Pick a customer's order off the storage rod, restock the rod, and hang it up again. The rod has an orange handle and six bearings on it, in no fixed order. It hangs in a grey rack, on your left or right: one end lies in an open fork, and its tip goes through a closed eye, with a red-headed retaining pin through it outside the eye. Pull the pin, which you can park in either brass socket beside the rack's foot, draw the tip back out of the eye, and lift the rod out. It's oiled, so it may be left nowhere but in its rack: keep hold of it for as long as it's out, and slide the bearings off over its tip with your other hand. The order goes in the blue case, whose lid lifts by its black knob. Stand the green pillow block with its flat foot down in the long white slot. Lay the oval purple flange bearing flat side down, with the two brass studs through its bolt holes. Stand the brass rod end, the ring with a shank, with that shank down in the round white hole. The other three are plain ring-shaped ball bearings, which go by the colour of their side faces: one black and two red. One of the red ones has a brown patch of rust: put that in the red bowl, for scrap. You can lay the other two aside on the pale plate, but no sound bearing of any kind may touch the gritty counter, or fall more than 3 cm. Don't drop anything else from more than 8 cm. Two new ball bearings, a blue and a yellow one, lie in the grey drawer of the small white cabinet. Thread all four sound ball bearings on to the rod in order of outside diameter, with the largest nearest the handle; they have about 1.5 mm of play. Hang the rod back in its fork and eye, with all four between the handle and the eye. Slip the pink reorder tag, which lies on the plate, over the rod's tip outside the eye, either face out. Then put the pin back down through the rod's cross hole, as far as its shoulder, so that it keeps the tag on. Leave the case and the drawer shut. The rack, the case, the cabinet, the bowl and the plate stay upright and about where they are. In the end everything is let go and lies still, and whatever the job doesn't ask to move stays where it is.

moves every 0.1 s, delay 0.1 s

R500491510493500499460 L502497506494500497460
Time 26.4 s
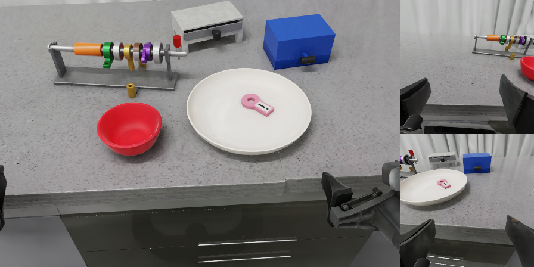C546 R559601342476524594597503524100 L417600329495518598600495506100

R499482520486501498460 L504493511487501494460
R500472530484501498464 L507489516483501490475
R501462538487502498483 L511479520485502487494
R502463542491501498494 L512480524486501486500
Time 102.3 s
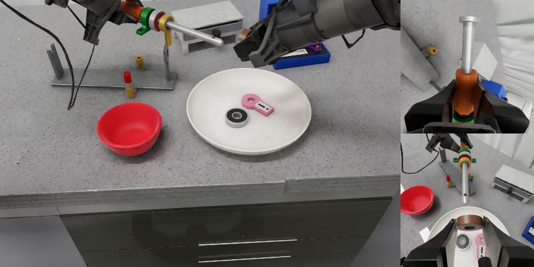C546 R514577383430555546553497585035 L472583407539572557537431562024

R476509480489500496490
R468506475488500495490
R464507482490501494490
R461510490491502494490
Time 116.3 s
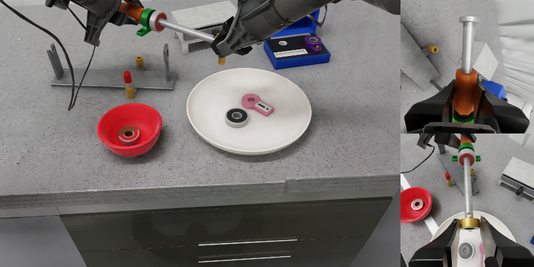C546 R508580386436566540553501585029 L472583407540572556536431563024

R520505482
R508507490497499501490
R513508504498504502490
R525509514498510503490
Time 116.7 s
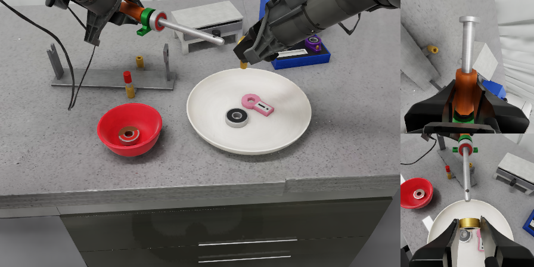C546 R514579383436565541554500584029 L472583407540572556536431563024

R530508518499513503490
R528507527500514504490
R524507534501515504490
R523508538501515504490
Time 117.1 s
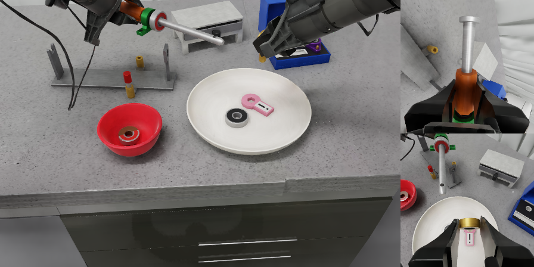C546 R524579390442563552565498576029 L472583407540572556536431563024

R522509543501516505490
R521508546501516505490
R520507546501516505490
R520507547502517505490
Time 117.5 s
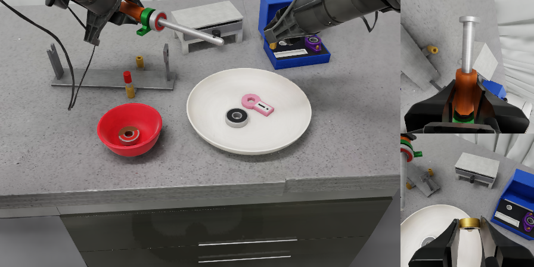C546 R530581402448560561575498566029 L472583407540572556536431563024

R520507547503517504490
R521507546503516503490
R520508546503516503490
R519508546504516503490
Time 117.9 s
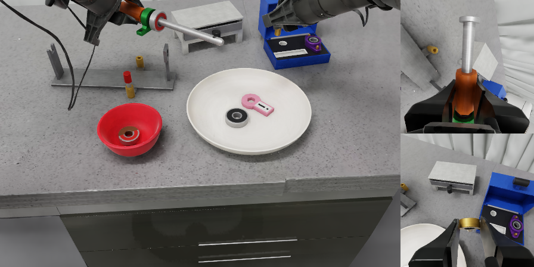C546 R537583418458556571586501550029 L472583407540572557536431563024

R519508545505516502490
R516511541505515502490
R514511535506514502490
R510510529506512501490
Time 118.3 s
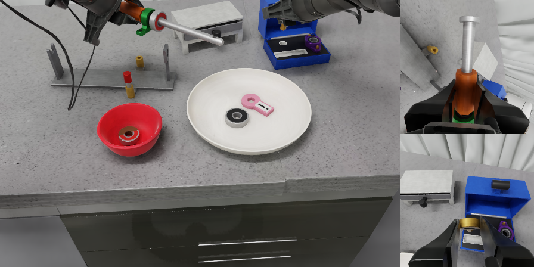C546 R543590431470555578594503535029 L472583407540572557536431563024

R509506525506510500490
R507500520506507500490
R505498515503504499490
R503497511501502498490
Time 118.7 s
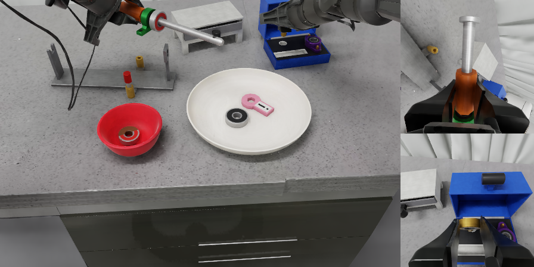C546 R546596436476555580597504526029 L472583407540572557536431563024

R502496508500501498490
R501498506499500497490
R500499505498500497490
R501499505498500497490
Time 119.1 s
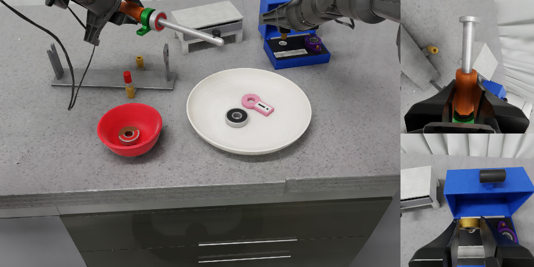C546 R546599437478559577597505524029 L472583407540572557536431563024

R501498505499500497490
R501495505
R501492505502499498490
R501490505503499498490
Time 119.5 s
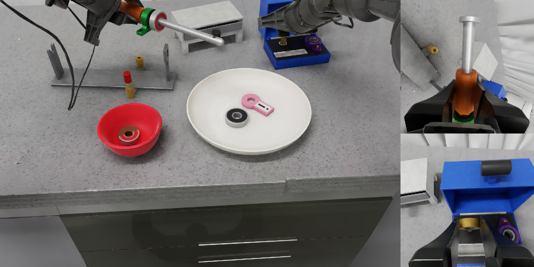C546 R546602436479563575597505524029 L472583407540572557536431563024

R501489505504499498490
R500489505504499498490
R500489505504499498490
R501490505504499498490
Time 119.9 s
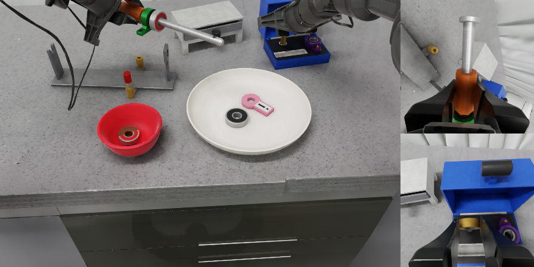C546 R546601437478563575597505524029 L472583407540572557536431563024

R501493504503500498490
R501495503503500498490
R501496502
R500497501
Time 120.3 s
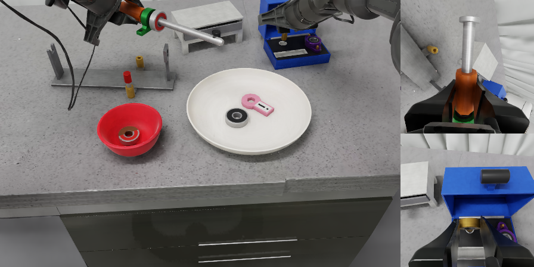C546 R546599438479561576597502525029 L472583407540572557536431563024

hold
hold
hold
R501504500499502502490
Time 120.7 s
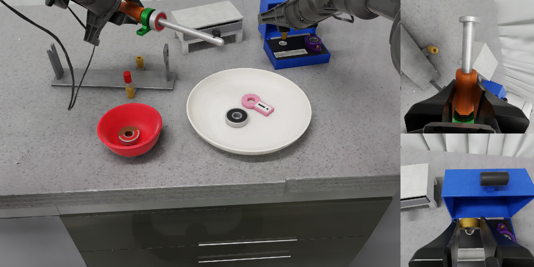C546 R546599438479561577597502524029 L472583407540572557536431563024

R502509500499504504490
R502512500498503503490
R501515500498502501490
R501514499
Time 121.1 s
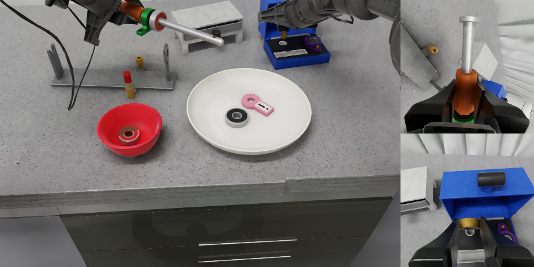C546 R547599438480560577598505521029 L472583407540572557536431563024

R501515499497500500490
R500516499496500500490
R500515498497500500490
R500515498497500500490
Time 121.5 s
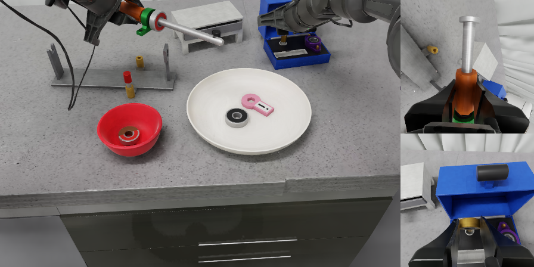C546 R547602439480561576598505521029 L472583407540572557536431563024

R500515498497500500490
R500514499497500500490
R500513499497500500490
R500513498497500500490
R500513498497500500490
R500513499497500500490
R500513499497500500490
R500512498497500500490
R500512498497500500490
R500511499
R500510499
R500510497
R501509496
R501509496
R501509496
R500509496
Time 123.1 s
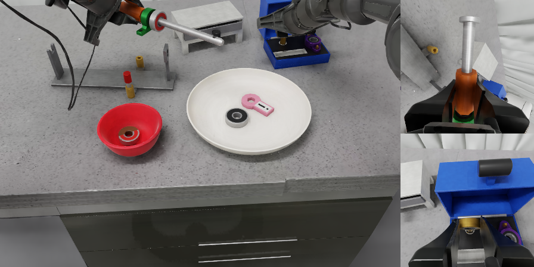C546 R547603439480561577598505521029 L472583407540572557536431563024

R500509496
R500509496
R500509496
R500509496
R500509496
R501504496498499500490
R501500496499499500490
R500496495500499500490
R500492495
R500483497502500500490
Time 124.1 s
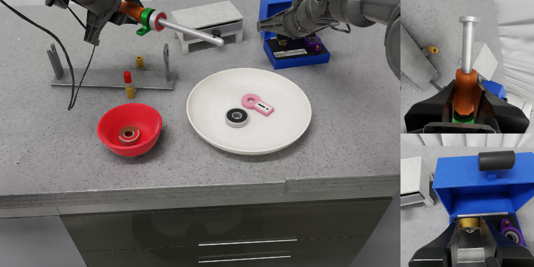C546 R547605438480562576598506521029 L472583407540572557536431563024

R500478497503500500490
R500478497503500500490
R500479497503500500490
R500479497503500500490
R500479497503500500490
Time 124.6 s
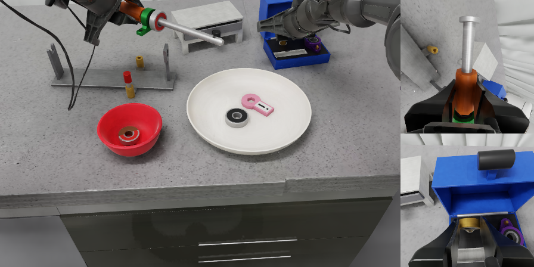C546 R547605438480562576598506521029 L472583407540572557536431563024

R500479497503500500490
R500479497503500500490
R500483498
R500490499
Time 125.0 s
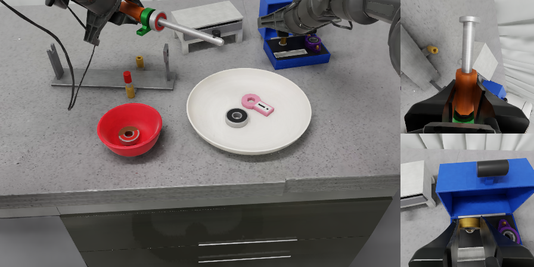C546 R547601437480561577598506521029 L472583407540572557536431563024

R500495501
R500498501
hold
R500499501
R500499501
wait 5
R500500503500499499490
R500500504499498498490
R500500504
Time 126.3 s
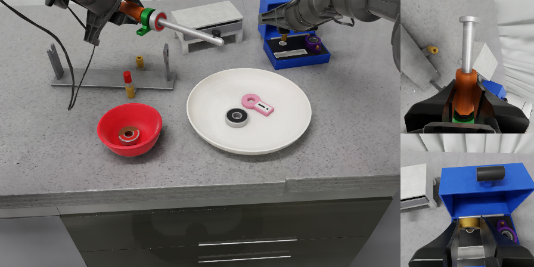C546 R547599437480560577598505521029 L472583407540572557536431563024

R499502503
R499505501
R500506500
R500506500
